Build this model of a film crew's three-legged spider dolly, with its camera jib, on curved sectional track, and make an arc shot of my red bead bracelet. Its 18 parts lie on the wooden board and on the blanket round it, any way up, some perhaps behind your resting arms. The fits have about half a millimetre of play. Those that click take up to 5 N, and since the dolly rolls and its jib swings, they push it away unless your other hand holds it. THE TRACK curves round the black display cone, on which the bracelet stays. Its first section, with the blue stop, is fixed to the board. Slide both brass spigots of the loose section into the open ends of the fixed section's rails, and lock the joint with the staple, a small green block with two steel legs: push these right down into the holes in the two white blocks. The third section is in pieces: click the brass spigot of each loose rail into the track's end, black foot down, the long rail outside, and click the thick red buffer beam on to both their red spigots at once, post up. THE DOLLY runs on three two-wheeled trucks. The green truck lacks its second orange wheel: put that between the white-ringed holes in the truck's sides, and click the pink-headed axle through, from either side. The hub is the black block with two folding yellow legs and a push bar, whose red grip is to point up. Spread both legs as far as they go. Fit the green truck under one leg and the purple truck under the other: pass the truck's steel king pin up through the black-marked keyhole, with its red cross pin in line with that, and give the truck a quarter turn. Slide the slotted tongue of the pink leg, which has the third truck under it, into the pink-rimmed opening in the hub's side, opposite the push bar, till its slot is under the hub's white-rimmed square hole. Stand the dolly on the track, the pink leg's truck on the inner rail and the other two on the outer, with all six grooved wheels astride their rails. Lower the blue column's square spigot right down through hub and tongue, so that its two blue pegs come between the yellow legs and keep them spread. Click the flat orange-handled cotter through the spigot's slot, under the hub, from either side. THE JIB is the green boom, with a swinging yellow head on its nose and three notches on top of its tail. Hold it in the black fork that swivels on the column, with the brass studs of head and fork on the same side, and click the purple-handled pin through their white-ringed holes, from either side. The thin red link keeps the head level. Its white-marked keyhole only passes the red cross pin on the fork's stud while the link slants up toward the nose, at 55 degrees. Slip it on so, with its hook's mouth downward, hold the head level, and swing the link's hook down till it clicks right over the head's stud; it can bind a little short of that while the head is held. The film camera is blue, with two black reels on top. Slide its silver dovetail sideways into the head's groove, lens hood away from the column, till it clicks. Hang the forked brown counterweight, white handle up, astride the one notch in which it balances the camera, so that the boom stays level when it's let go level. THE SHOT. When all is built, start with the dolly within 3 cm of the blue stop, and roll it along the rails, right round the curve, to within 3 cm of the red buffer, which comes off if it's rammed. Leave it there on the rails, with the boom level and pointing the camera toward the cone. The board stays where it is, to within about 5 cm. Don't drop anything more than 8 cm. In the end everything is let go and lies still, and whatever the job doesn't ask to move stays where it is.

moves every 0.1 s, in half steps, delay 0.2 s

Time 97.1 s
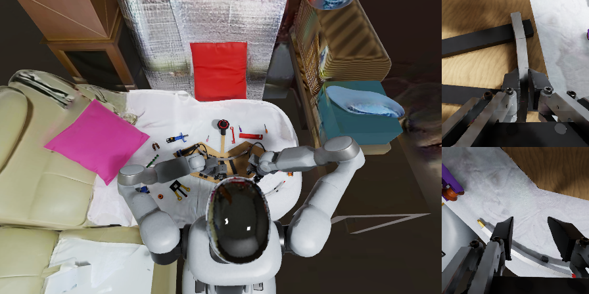C562 R555829365492600504549500587043e616686339 L512839374557582501504499400013e407729329

R518510460499462504500e482468509
R520512463499462504500e480470509
R524514461502460502500
R522516461501462504500
R519516458501462504500
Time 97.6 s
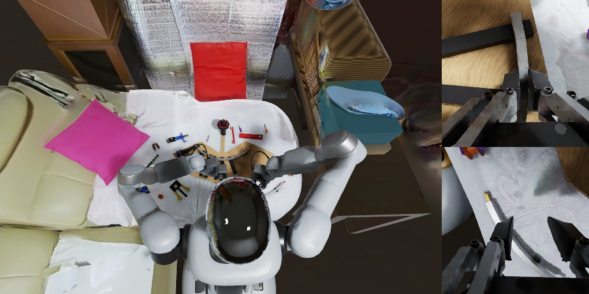C562 R560832357488599503514499599043e614680340 L512839374557582501504499400013e407729329

R514510476502478502500
R512510478500482502500
R509510479501476504500
R514510476502478502500
R510506485502488500500
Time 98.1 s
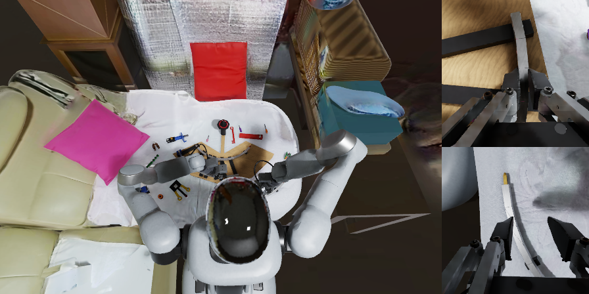C562 R564835349483599501487497599043e613679341 L512839374557582501504499400013e407729329

R506504489502490500500
R504504488502486502500
R506506487500486502500e507504497
R508506487500486502500e507506497
R508508487502486502500
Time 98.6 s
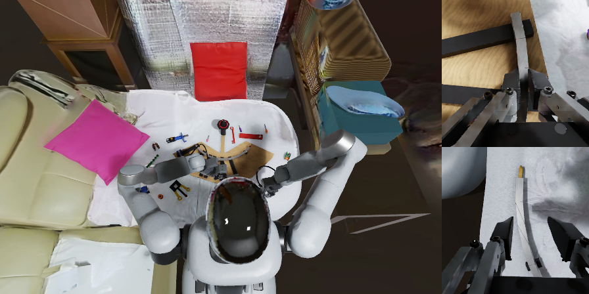C562 R565837346482598500477495597043e613679341 L512839374557582501504499400013e407729329

R507506491502490500500
R505504495
hold
hold
hold
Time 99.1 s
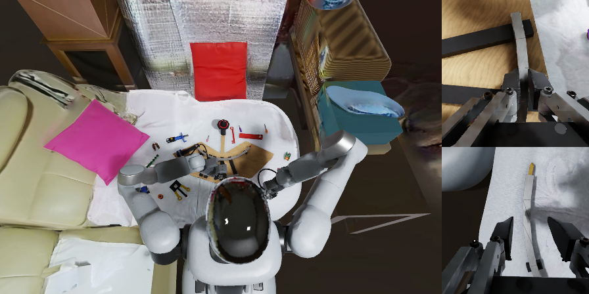C562 R566838345481598500470494595043e614681341 L512839374557582501504499400013e407729329

R500520498504500501476
R498536498506500501476
R501538496504500499483
R497530504504500499495
R497524506
R499520504
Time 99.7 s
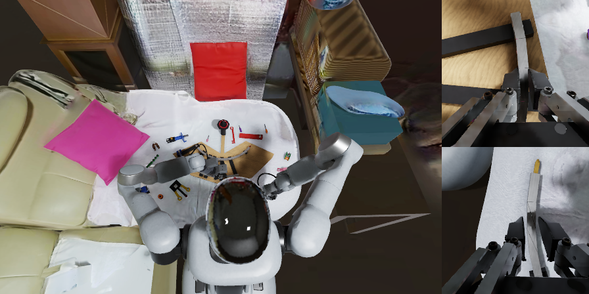C562 R566845344481598503470491595020e613686342 L512839374557582501504499400013e407729329

R499518506
R497516506502500500500
R497510506e507514497
R497510506e507512497
R497512506
